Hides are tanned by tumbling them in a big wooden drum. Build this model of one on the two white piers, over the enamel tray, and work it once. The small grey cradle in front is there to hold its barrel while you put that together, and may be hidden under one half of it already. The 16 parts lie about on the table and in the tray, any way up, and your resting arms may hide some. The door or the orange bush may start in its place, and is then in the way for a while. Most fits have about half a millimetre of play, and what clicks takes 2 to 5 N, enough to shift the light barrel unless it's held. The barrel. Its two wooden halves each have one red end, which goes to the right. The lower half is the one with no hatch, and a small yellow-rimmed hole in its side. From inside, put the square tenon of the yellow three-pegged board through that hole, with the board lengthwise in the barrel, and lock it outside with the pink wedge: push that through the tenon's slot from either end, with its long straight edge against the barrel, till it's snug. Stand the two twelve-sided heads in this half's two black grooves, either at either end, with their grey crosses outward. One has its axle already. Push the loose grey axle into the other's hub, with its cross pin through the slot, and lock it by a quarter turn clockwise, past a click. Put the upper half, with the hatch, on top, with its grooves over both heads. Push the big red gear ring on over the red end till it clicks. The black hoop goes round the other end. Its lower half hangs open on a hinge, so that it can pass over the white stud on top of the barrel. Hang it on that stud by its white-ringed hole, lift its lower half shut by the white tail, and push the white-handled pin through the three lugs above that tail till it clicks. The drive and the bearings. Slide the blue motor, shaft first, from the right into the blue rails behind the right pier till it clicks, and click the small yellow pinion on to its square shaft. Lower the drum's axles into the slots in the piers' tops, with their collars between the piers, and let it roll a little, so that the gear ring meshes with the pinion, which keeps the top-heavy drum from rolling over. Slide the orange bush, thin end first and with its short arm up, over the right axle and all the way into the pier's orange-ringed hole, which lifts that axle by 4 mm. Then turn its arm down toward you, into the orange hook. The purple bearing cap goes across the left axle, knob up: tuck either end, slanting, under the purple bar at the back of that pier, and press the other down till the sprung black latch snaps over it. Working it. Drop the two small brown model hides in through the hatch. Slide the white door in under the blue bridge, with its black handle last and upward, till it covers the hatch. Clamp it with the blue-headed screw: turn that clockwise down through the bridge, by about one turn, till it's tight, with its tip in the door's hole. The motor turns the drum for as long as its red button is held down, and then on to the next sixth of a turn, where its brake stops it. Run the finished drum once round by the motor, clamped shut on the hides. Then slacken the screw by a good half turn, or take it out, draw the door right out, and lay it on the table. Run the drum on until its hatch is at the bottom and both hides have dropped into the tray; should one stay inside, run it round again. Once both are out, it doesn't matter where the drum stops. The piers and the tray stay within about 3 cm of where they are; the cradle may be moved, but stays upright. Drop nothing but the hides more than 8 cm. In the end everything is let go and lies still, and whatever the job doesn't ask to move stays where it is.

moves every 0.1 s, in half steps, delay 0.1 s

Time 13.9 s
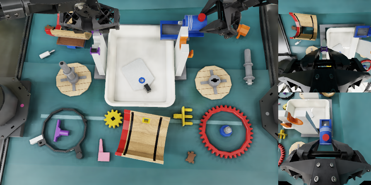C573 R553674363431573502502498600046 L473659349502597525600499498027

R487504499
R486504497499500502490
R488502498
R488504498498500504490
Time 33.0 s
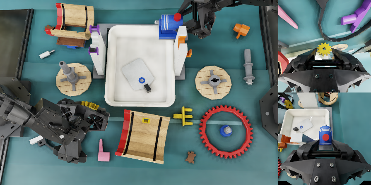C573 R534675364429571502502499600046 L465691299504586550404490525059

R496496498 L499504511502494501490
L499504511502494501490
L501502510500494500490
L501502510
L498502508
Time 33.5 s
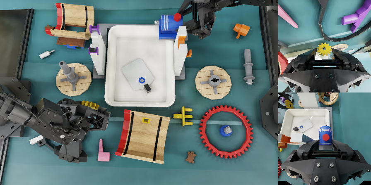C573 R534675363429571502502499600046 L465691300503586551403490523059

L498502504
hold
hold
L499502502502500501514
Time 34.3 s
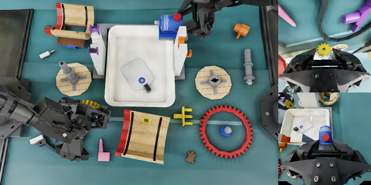C573 R534675363429571502502499600046 L465692300502586551403489522067

hold
L500482488
L499468481
L498462474500492496500
L503460470499486490500
L504468472497474480500
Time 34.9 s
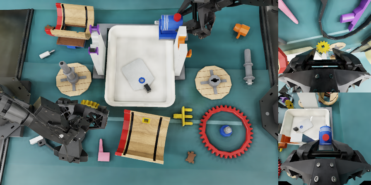C573 R534675363429571502502499600046 L464687299501586551402490518067

L503478479498464474500
L505486482497454469500
L504490484496450466500
L506490485495446463500
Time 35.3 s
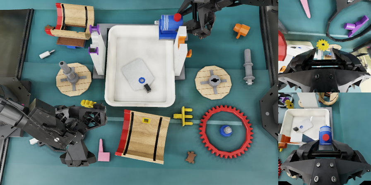C573 R534675363429571502502499600046 L463685297501586551401506492067

L505492487497446464500
L506492485497446464500
L506492485496446461500
L508490486496446461500
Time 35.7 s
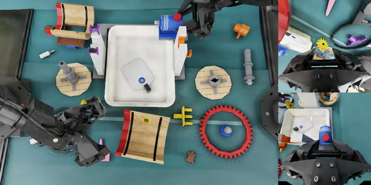C573 R534675363429571502502499600046 L463684296502586551414527457067

L508490486496448461500
L507492488495448463500
L507492488495448463500
L507492488495446463500
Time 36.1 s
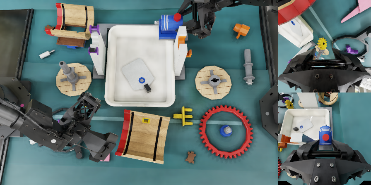C573 R534675363429571502502499600046 L463683295503587550443543430067

L507492488495446463500
L507492488495446463500
L507492488495446463500
L506492489495446463500
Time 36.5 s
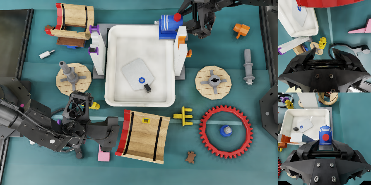C573 R534675363429571502502499600046 L464683294505587549483549415067

L506490489495446463500
L506490489495446463500
L506490489495448463500
L505490491495448463500
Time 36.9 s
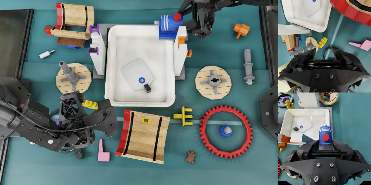C573 R534675363429571502502499600046 L464682294506587549527546415067

L504492493495448463500
L503492495494446465500
L501494494496448466500
L498494495496446466500
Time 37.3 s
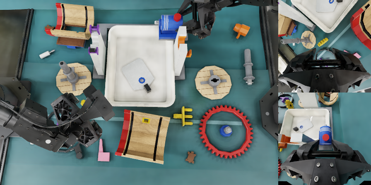C573 R534675363429571502502499600046 L464681293508587548565532431067

L497494496496446466500
L496496495495448468500
L495498497495448468500
L497514505497456473500
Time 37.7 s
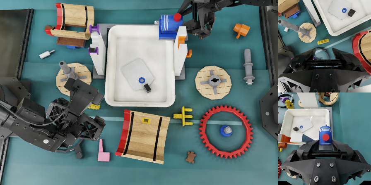C573 R534675363429571502502499600046 L464680293509587548591512460067

L498530515498464478500
L499528513500482488500
L499518511502494496500
L496508507
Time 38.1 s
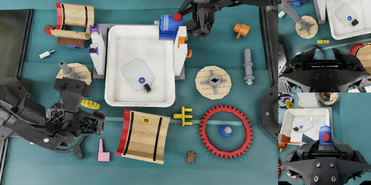C573 R534675363429571502502499600046 L465683294512587547598499479067

L496506507
L497506505
L495506504
L497502505
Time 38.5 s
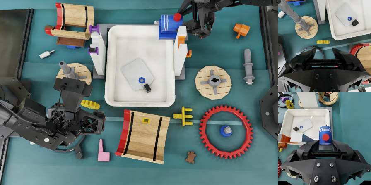C573 R534675363429571502502499600046 L465683294512587548598499479067

L498502504
hold
hold
hold
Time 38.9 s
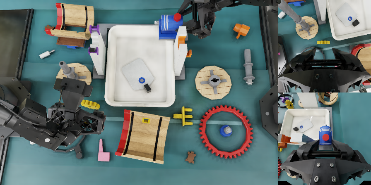C573 R534675363429571502502499600046 L464684294511587548598499478067

hold
L499514511
L499526518
L501532523
L501526519502502501500
L500518512
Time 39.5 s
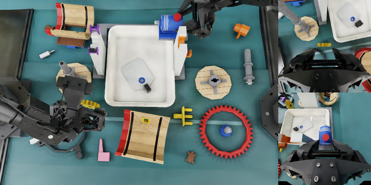C573 R534675363429571502502499600046 L464688297511587549598500478067

L501514507
L502516508
L503516506
L502516508
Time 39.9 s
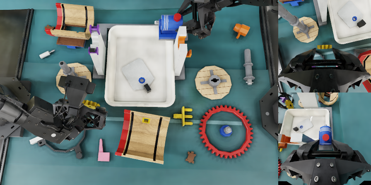C573 R534675363429571502502499600046 L464690299511586549597501477067

L502514508
L502514508
L500510504
hold
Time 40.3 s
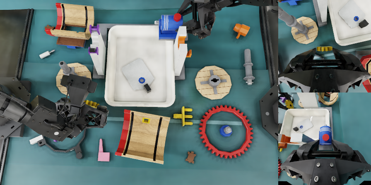C573 R534675363429571502502499600046 L465693301511586549597501478067

hold
hold
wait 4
L500500500500500500479
L500500500500500500479
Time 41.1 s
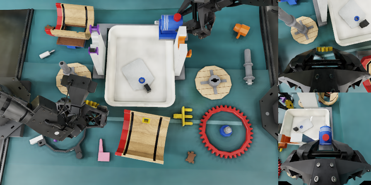C573 R534675363429571502502499600046 L465693301511586549597500478063

L500500500500500500487
L500500500498500499489
L500500500500500500489
L500498500500500500489
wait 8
L503472499
L506444501500502500490
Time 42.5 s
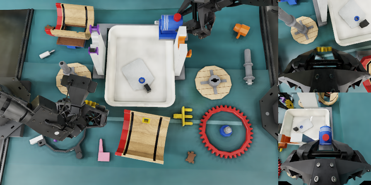C573 R534675363429571502502499600046 L465693301511587549597501478058

L535426508497514501490
L563422514496526503490
L583416528498534504490
L593410535498538504490
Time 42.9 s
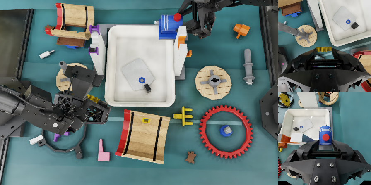C573 R534675363429571502502499600046 L469682303512587547594505466058

L592398544502542501490
L590390552503542499490
L582382559507544499490
L575376567510544499490
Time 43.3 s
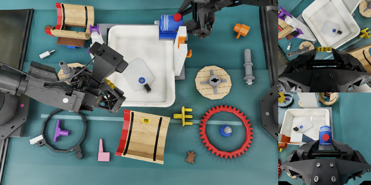C573 R534675363429571502502499600046 L482667311519588544580512442058

L571376578515544497490
L566378587518544496490
L569430602525544496490
L572478613531542497490
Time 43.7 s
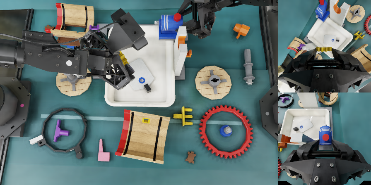C573 R534675363429571502502499600046 L492651325528585545559522422058

L571524619535542499490
L568546617537544504490
L558560614536548506490
L548574611534552512490
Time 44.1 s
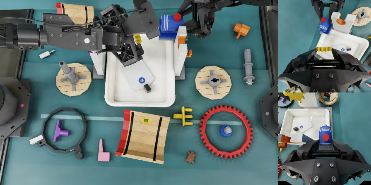C573 R534675363429571502502499600046 L503657346538576552536540416058

L536582600531554515490
L529586592528556515490
L537560557518540510490
L547532531510524503490
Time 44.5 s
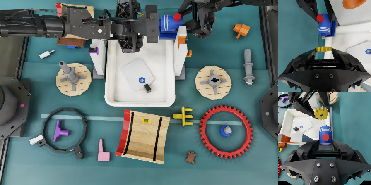C573 R534675363429571502502499600046 L507673363546572552504557418058

L544500511505512496490
L538480501504508493490
L529476498502504492490
L525476496502502492490
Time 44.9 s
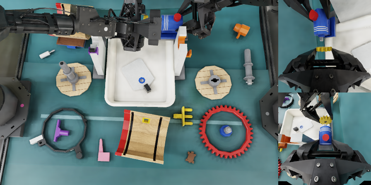C573 R534675363429571502502499600046 L510679366547573550496559419058

L524474497500502491490
L524474497500502491490
L519480495502502492490
L512486495
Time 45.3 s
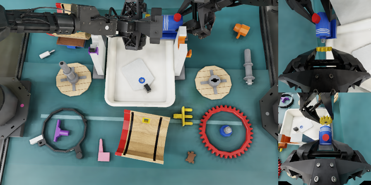C573 R534675363429571502502499600046 L511677367549571550497559419058

L507490495
L504494497
L502492501
L502494501
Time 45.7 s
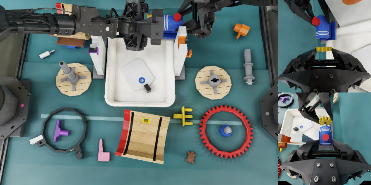C573 R534675363429571502502499600046 L513676366550571550497560420058

L502494501
L500496500
hold
hold
hold
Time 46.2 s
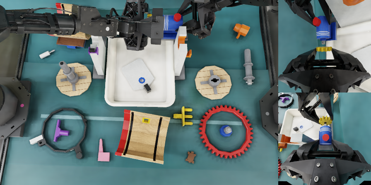C573 R534675363429571502502499600046 L513676366550570551497560420058

hold
hold
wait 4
L504500500498502499490
L510498499
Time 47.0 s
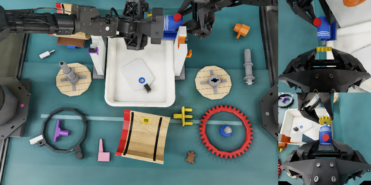C573 R534675363429571502502499600046 L513676366550570550498560420058

L512496502501502498490
L508496502
L505500503
L504502500
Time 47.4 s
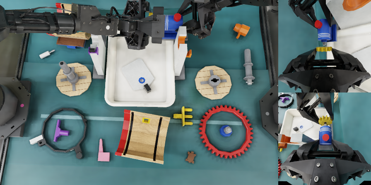C573 R534675363429571502502499600046 L514675366552569550498560420058

L502504501
L502504501
L502504501
L502504501
L502506501
L502506501
L500508500
L497506501
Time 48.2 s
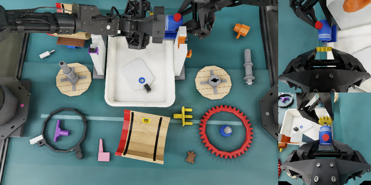C573 R534675363429571502502499600046 L515674366552569550498560420058

hold
hold
L500504500
L502504501501500498490
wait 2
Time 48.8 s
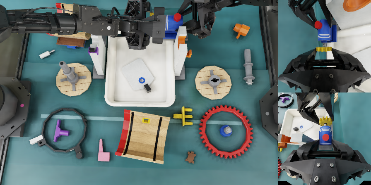C573 R534675363429571502502499600046 L515675366552569550498560420058

hold
L498504499
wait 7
L501500498
hold
L504502497
L505500498
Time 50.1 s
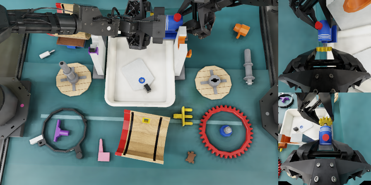C573 R534675363429571502502499600046 L515675366553568550498560420058

L504500500
L506498501
L508496502
L511492501
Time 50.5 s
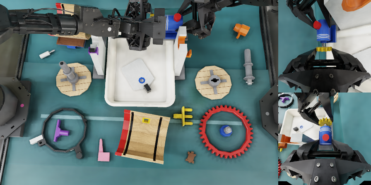C573 R534675363429571502502499600046 L515676366552569550498560420058

L510492503
L510488503
L510486503
L509488505
L509488505
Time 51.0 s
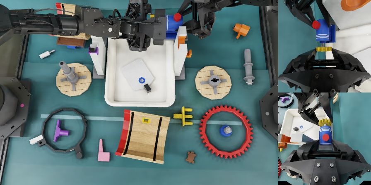C573 R534675363429571502502499600046 L515677366552570550498559420058

L508488502
L508490502
L506492501
L506492501
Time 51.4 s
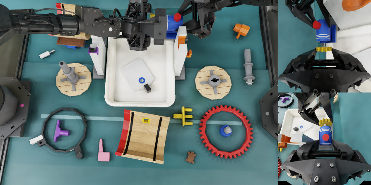C573 R534675363429571502502499600046 L515676366551570550498560420058

L502494501
L497496501
L493498501500500500490
L488502498
L488502498
L488502498
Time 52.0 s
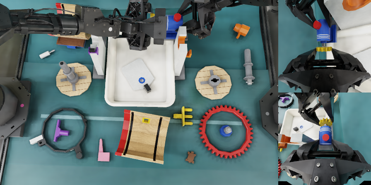C573 R534675363429571502502499600046 L515676366551569551497560420058

L488500498
L489500499
L488500500
L488500500
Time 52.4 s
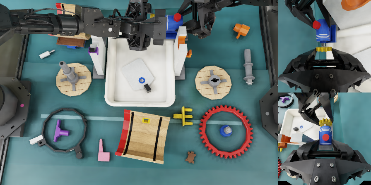C573 R534675363429571502502499600046 L515676366552569550497560420058

L490498501
L493498501
L495498502
hold
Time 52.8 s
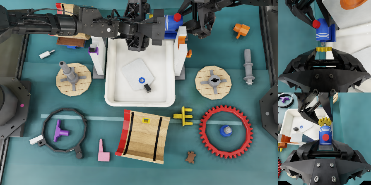C573 R534675363429571502502499600046 L514676365552569550497560420058

hold
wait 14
L504496502
L507488504502502496490
L507490504
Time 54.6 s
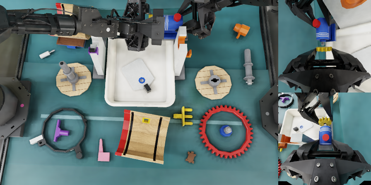C573 R534675363429571502502499600046 L514676366551570550498560420058

L507492504
L506492501
L504494502
L504496502
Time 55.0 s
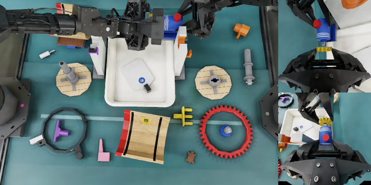C573 R534675363429571502502499600046 L514676366552569550497560420058

L504496502
L504494500
L504494500
L504496500
L504496500
L503498499
L503496499
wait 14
L503500499
hold
L504498500
L505500498
L505500498
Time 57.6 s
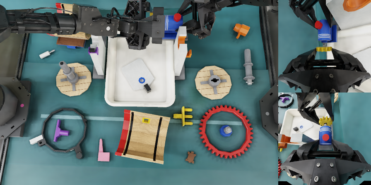C573 R534675363429571502502499600046 L515675366553568550498560420058

L505502498
L504504500
L505506498
L505508498
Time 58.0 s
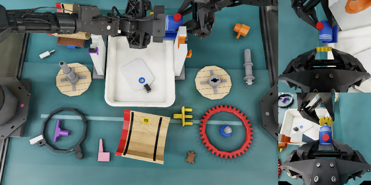C573 R534675363429571502502499600046 L515674367553568551499560420058

L505508498
L504510497
L504510497
L504510497
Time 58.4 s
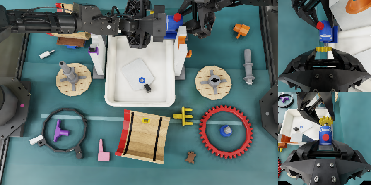C573 R534675363429571502502499600046 L515674367553568551499560420058

L504508497
L504506497
L504506497
L504506497
L505506496
L505506496
L499504497
L492502498
L488500500
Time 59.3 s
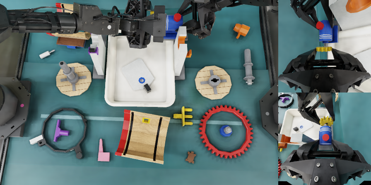C573 R534675363429571502502499600046 L515674367552568551499561420058

L487500499
L488500498
L490500497
L490498497
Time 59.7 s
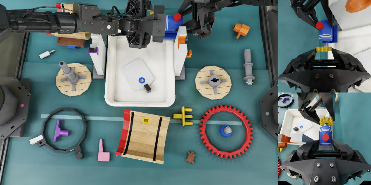C573 R534675363429571502502499600046 L515674367553568551498560420058

L489498499
L489498499
L489502499
L493504501
L496504500
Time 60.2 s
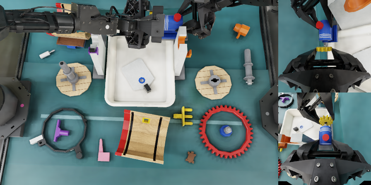C573 R534675363429571502502499600046 L514674366553568550498560420058

hold
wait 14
L504502497500498500490
L505508496
L507506495
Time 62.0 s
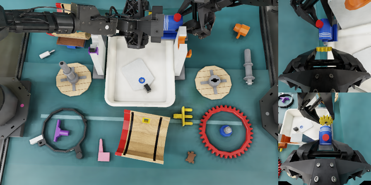C573 R534675363429571502502499600046 L514674367552568551499560420058

L508506493
L507506495
L507506495
L507506495
L507506495
L507504495
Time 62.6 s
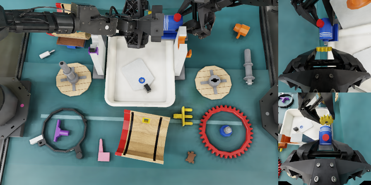C573 R534675363429571502502499600046 L513674367552568551499560420058

L507502495
L506500497
L504500497
hold
